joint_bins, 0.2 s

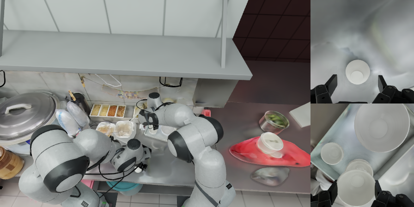R joints 35 22 -7 -117 5 139 87, 532 -27 106, 0 1 -100, -90 -44 0, 65. L joints -26 -2 -21 -167 -2 165 -20, 232 61 42, 0 0 -100, -43 -90 0, 76. Camera -130 -54 1144, 65 1 -76, 4 -100 2

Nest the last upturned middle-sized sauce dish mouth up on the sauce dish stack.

129 128 127 129 128 128 128 71 129 128 127 128 128 128 128 220
